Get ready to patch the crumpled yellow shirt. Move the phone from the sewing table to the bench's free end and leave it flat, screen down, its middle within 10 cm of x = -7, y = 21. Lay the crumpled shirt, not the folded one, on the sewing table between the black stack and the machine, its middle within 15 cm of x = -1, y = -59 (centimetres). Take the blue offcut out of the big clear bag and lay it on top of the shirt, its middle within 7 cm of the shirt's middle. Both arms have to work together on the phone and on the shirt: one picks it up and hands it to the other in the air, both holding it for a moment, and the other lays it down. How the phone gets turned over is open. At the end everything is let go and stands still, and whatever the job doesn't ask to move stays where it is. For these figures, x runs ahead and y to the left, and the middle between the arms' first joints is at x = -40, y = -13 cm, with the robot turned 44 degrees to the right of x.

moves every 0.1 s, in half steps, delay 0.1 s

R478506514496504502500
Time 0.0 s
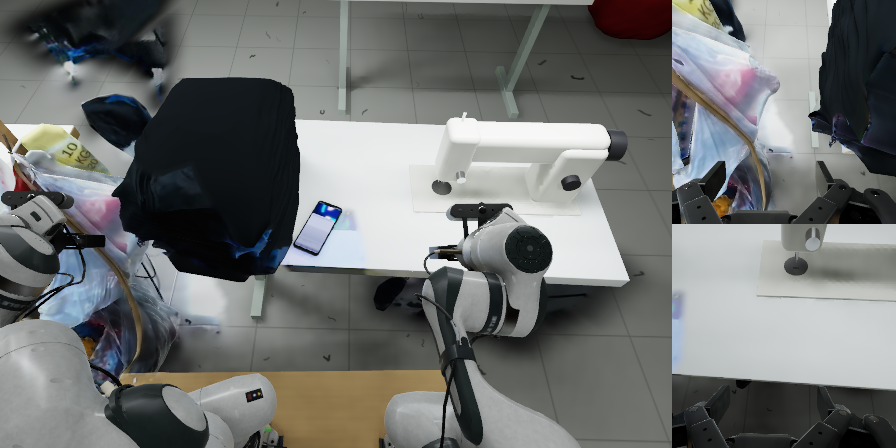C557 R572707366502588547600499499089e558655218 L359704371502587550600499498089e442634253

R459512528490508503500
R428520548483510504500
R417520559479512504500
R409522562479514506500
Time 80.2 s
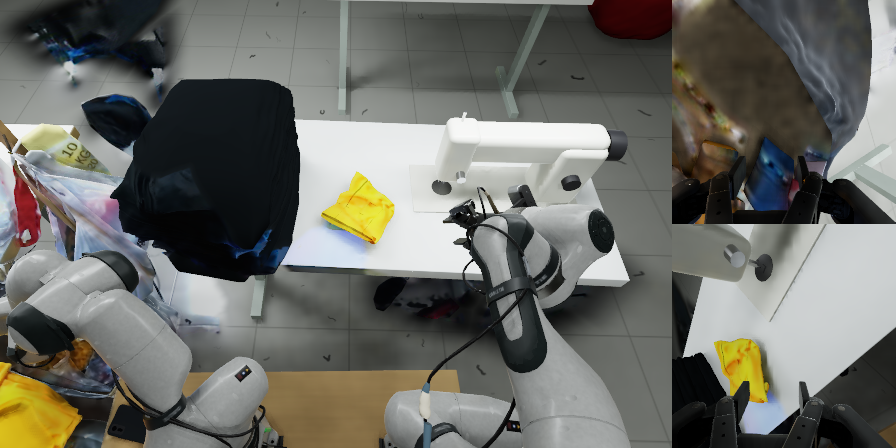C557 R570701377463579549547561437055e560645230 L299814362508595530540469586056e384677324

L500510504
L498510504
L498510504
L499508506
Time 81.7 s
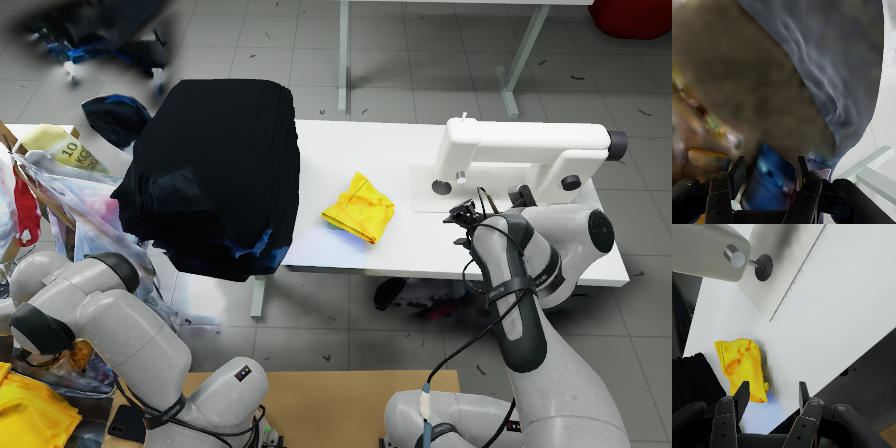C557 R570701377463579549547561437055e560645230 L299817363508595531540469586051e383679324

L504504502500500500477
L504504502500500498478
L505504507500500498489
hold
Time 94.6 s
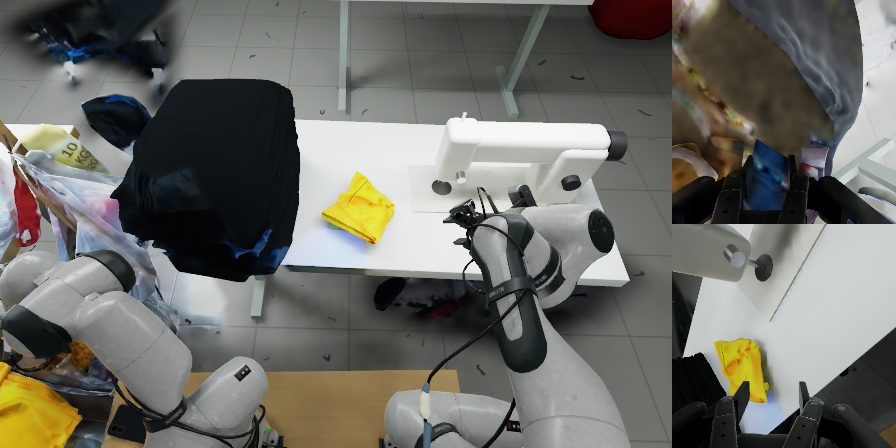C557 R570701377463579549547561437055e560645230 L299808358507595531544469584037e386672321

L498490496
hold
hold
L496498498
L496498498
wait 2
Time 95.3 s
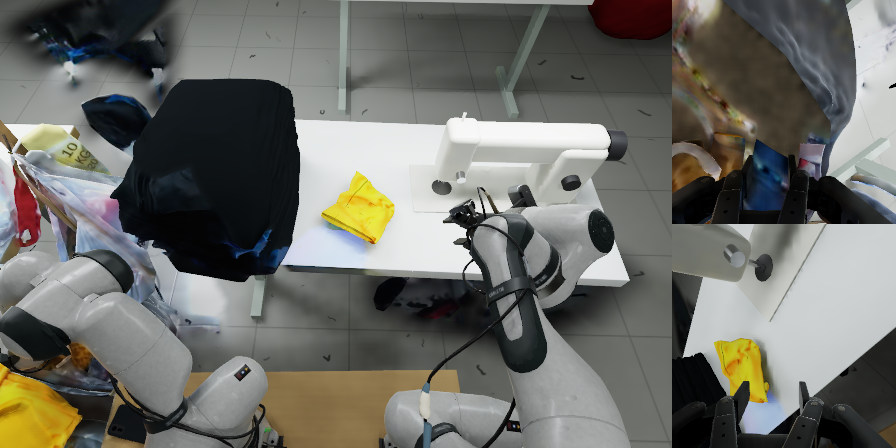C557 R570701377463579549547561437055e560645230 L299807357507594532544468584037e386670320

hold
hold
L492484485499494494490
L483466468497490490490
L475444451496488485490
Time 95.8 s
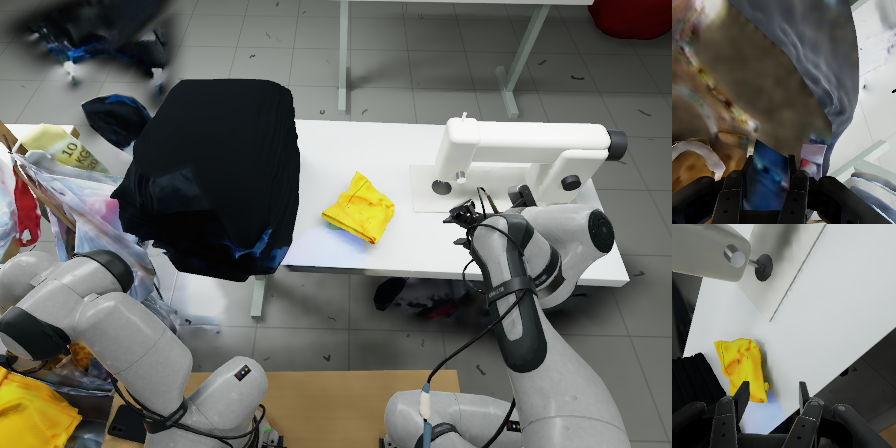C557 R570701377463579549547561437055e560645230 L297804354508595531540468586037e386669319

L476434447496488483490
L490426447494488485490
L500420446493488489490
L520410448492490495490
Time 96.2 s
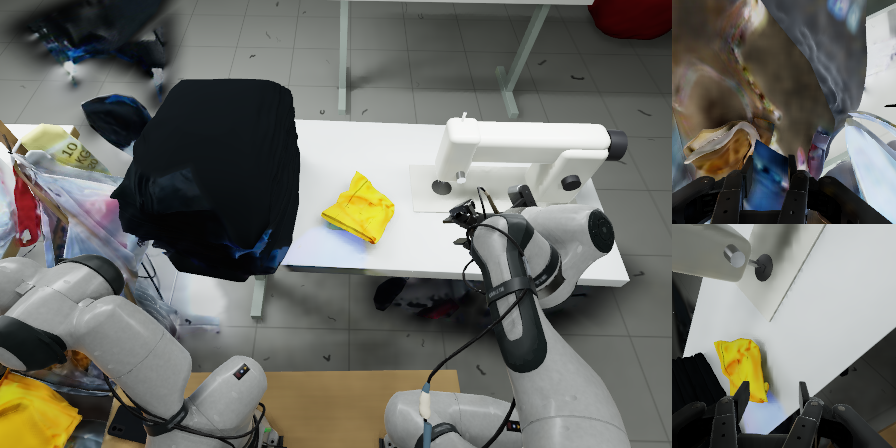C557 R570701377463579549547561437055e560645230 L294787342514595529528468591037e389662313

L530406447492492497490
L547408455492496497490
L557410458492498495490
L572418466492498495490
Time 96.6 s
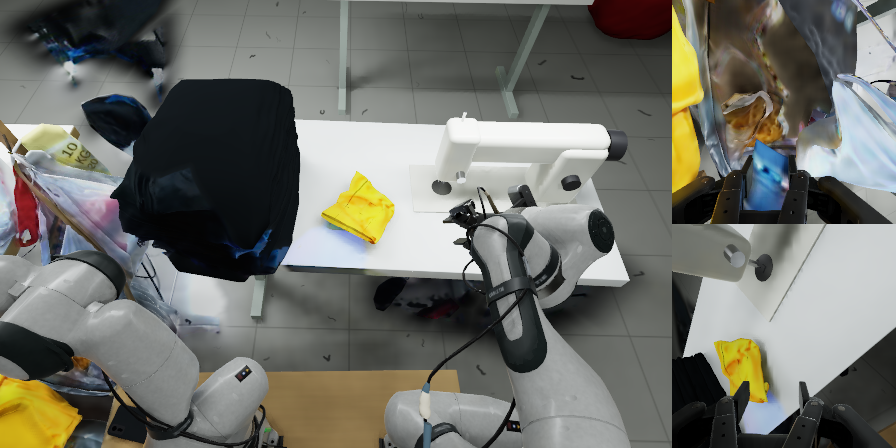C557 R570701377463579549547561437055e560645230 L303767333516596525524472593037e400649306

L580422471492500495490
L589430480494502495490
L591432482494502495490
L595436482494504495490
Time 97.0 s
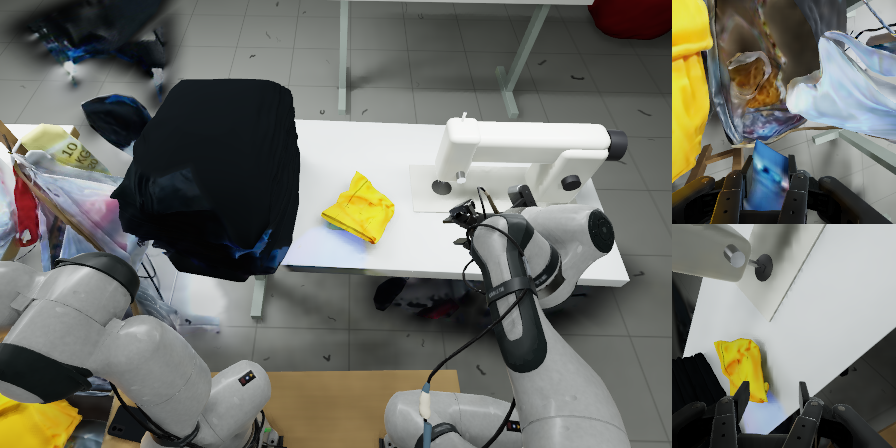C557 R570701377463579549547561437055e560645230 L321752329520596522524474593037e415637294

L596436484495504493490
L594438486497504494490
L592438486496504496490
L594440486496504496490
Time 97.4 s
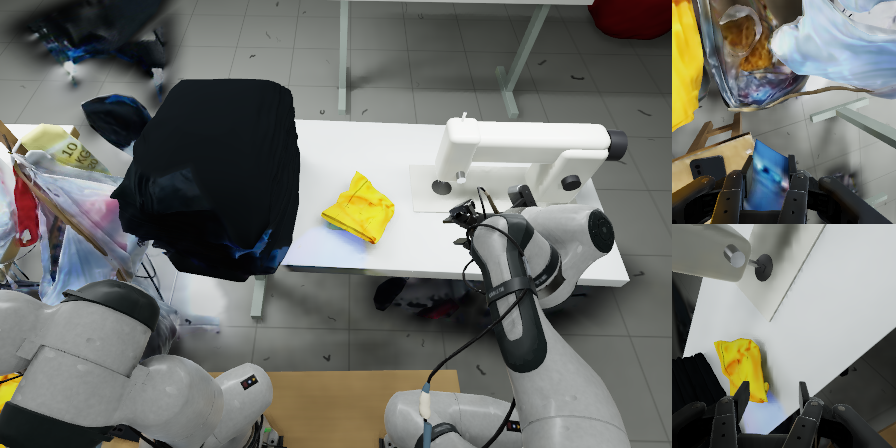C557 R570701377463579549547561437055e560645230 L338741327524595520526474593037e428632279

L596438486494506495490
L594440486494506495490
L592438486494504495490
L594442486494502495490
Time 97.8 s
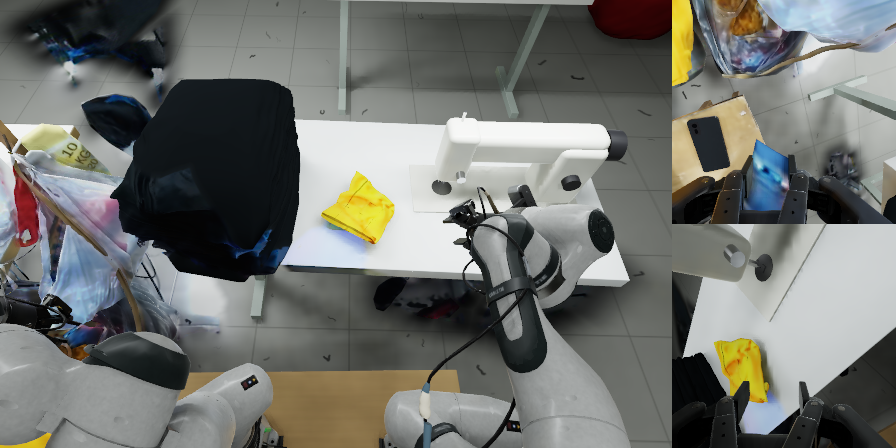C557 R570701377463579549547561437055e560645230 L358728325529594516529475593037e442632262

L596444486494502497490
L600454487494502499490
L602460485494502499490
L604468485492500501490
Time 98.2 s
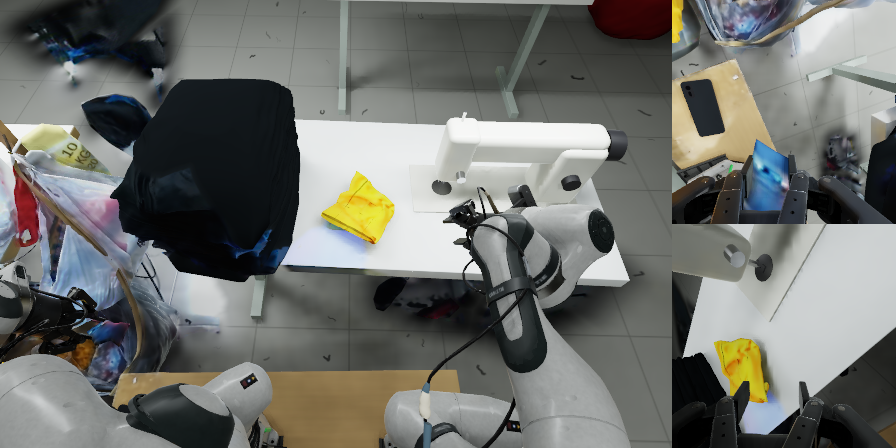C557 R570701377463579549547561437055e560645230 L379717323532594513530477593037e455637249

L606472487492498503490
L608484488489498505490
L610492488491496505490
L610502490489496507490
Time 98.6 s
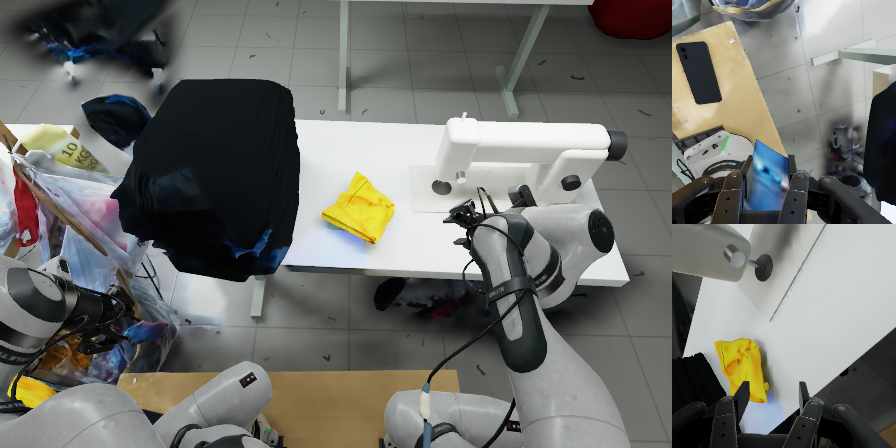C557 R570701377463579549547561437055e560645230 L405713321530595506529485594037e471649236

L610508490489494509490
L610518490489492511490
L608522492489492511490
L608528492489492513490
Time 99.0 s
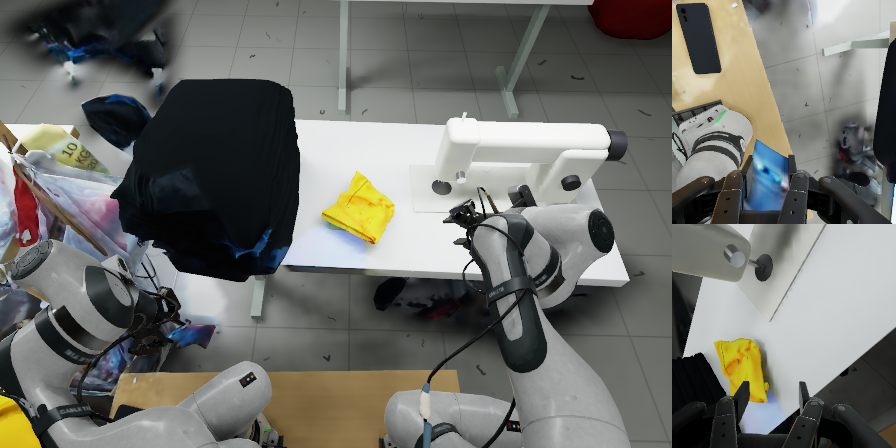C557 R570701377463579549547561437055e560645230 L425716319524597501526493596037e481661228

L605528495489492513490
L607530496489492513490
L607530494489492513490
L607530496489494511490
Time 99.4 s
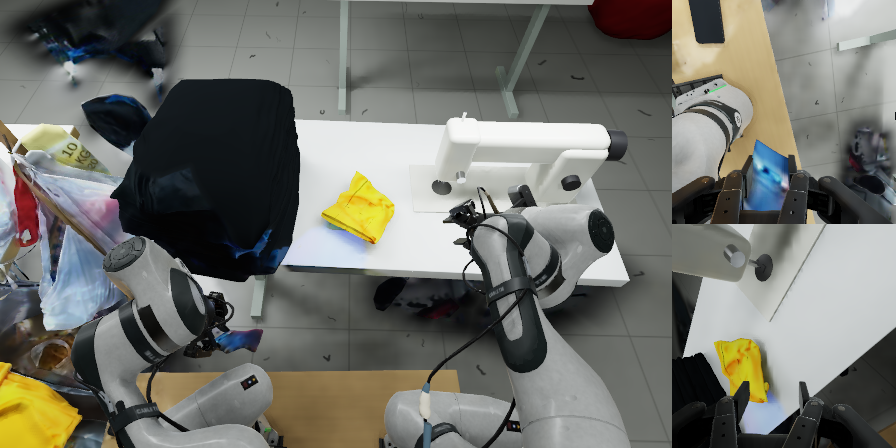C557 R570701377463579549547561437055e560645230 L450722318515599493522504597037e487677220

L607528500491496511490
L606526506495498510490
L608522510497500510490
L607518514499504508490
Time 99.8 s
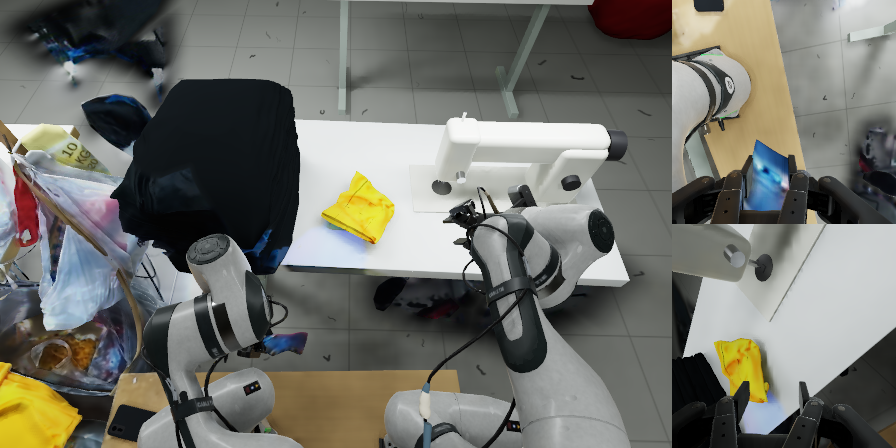C557 R570701377463579549547561437055e560645230 L473727319510599489522508597037e486684215

L606516520501510506490
L606512528508514503490e481486494
L603510531510518501490e478480496
L601506537514522500490
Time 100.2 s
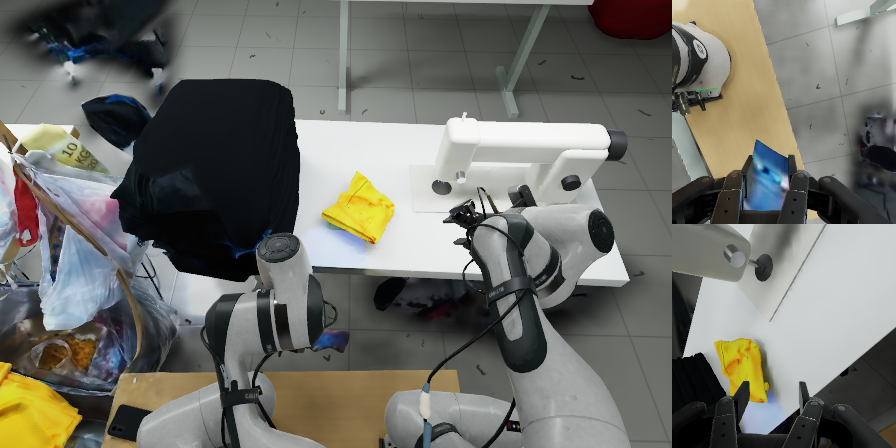C557 R570701377463579549547561437055e560645230 L496729324508600494535502594037e484684214

L596502545516526498490
L586498556521528496490
L580496557521528496490
L571494570521528496490
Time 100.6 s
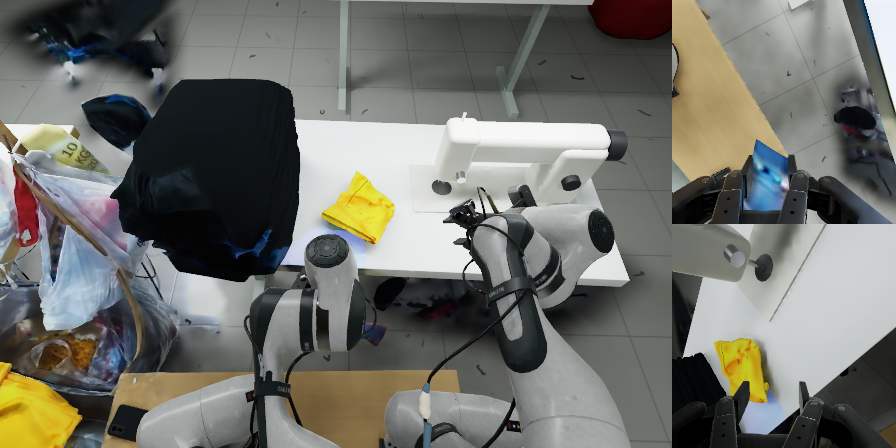C557 R570701377463579549547561437055e560645230 L512728333511599506552489585037e484680216

L568494580519530496490e524458539
L549494600516526498490e536444558
L538492609514524498490
L522492613512520499490
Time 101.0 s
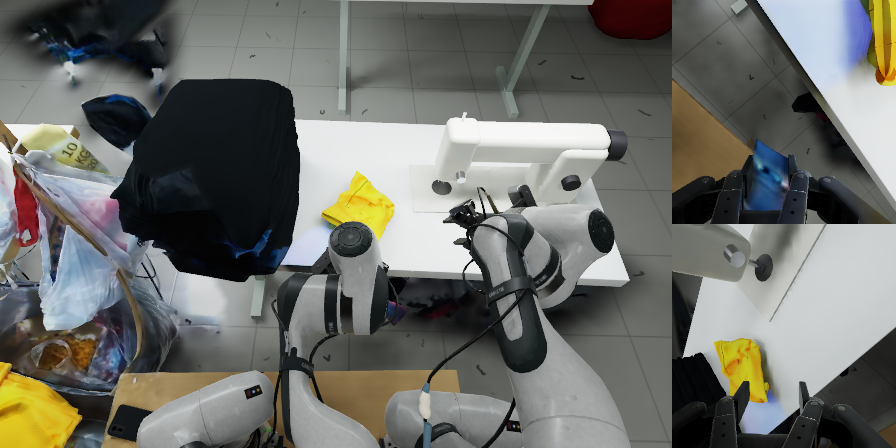C557 R570701377463579549547561437055e560645230 L524725352517597516568477569037e489673225

L510494614508516501490
L496492614506510503490
L489492616506508503490
L480494612504506504490
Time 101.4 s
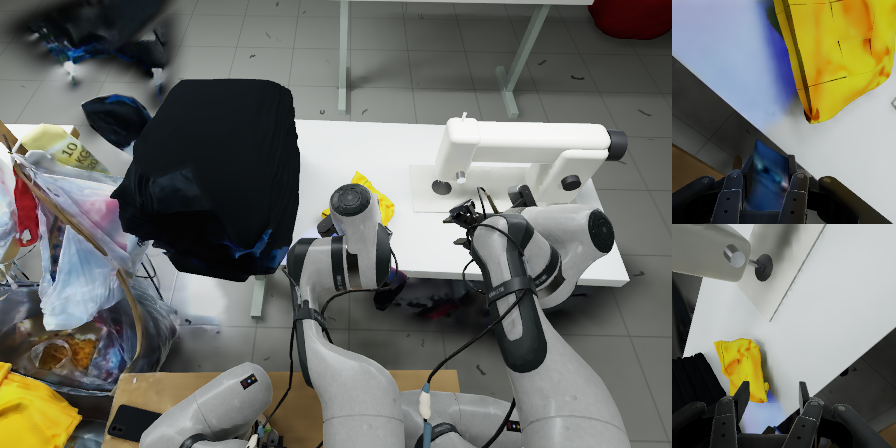C557 R570701377463579549547561437055e560645230 L524723378518596521575473561037e498662245

L476494610502506504490
L472492612502506504490
L471492614502504504490
L476496610501504506490e496470608
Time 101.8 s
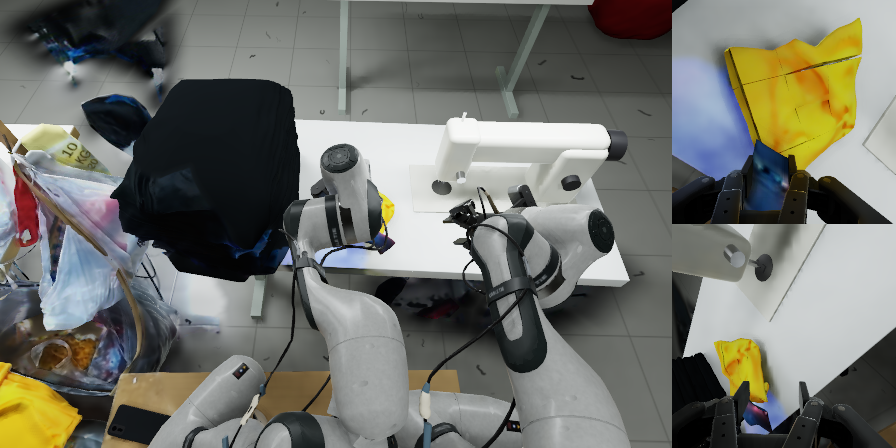C557 R570701377463579549547561437055e560645230 L519721398518596522577473558037e500656263

L478496608501504506490e492476608
L480494588
L482498568500504502490
L495502530
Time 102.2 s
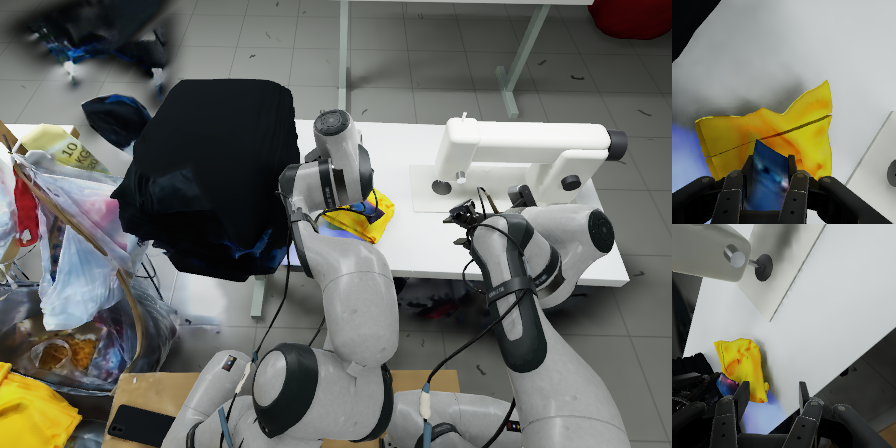C557 R570701377463579549547561437055e560645230 L515719417517596522579473555037e499652280

L499504508
L498504498
L496504498
L494502499
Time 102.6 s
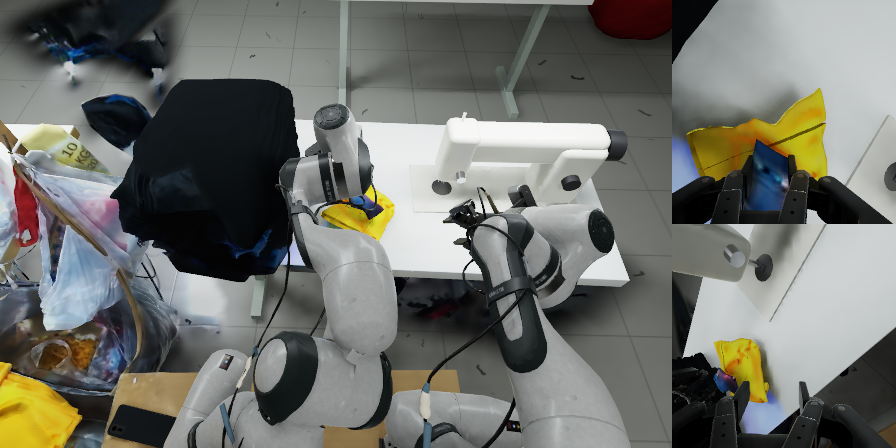C557 R570701377463579549547561437055e560645230 L515719418517596522580474555037e499652283

L494502499
hold
hold
hold
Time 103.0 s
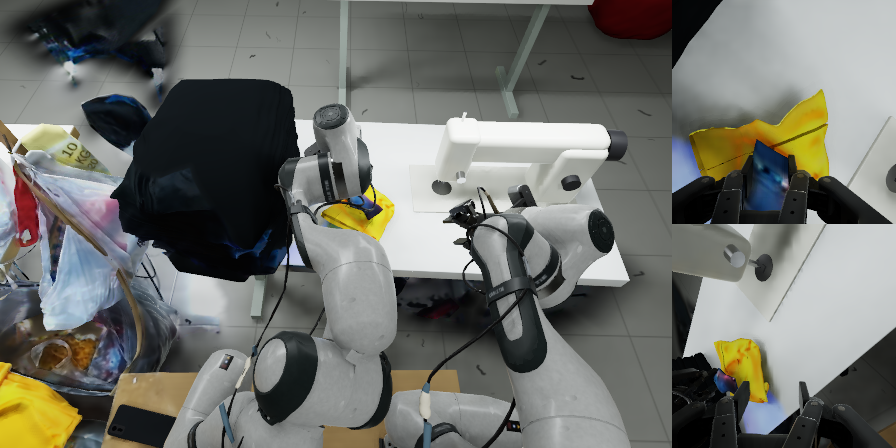C557 R570701377463579549547561437055e560645230 L515720418516596522579474555037e499652283

L500508500
L500514500
L500516502
L502514502
L502514502
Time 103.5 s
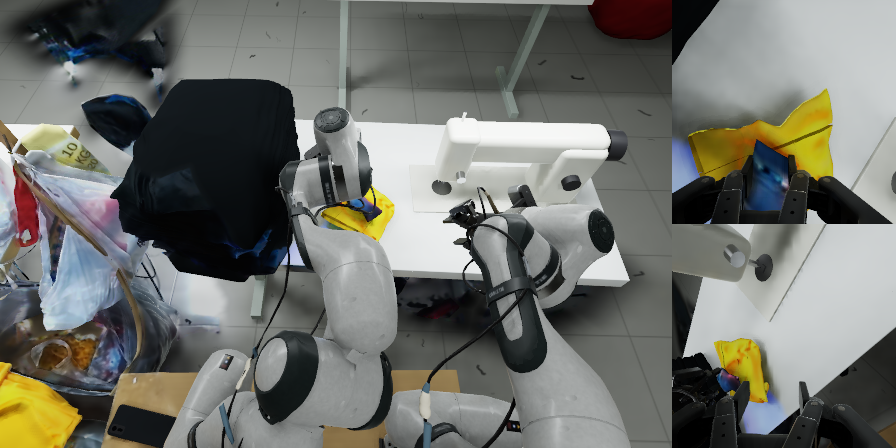C557 R570701377463579549547561437055e560645230 L515722417516596522579474555037e499653283

L500516504
L500516504
L500510504
L500510504
